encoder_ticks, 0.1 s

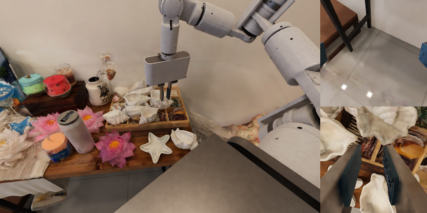R joints 21 58 5 -85 102 106 70, 400 -337 149, 8 -3 -100, -25 -97 0, 21. L joints -80 -90 106 -99 20 44 -23, 515 406 -263, 74 0 -67, 0 -100 0, 94. Torso joints 255. Base. Head -38 42. Camera 44 -35 510, 59 -46 -67, -61 -79 0
2292,2712,2109,1083,3212,3258,2844,21,1134,1021,3254,924,2270,2552,1792,94,255,0,0,2048,1616,2525

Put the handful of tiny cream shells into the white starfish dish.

2290,2688,2099,1174,3171,3266,2787,20,1134,1021,3254,924,2270,2552,1792,94,255,0,0,2048,1617,2525
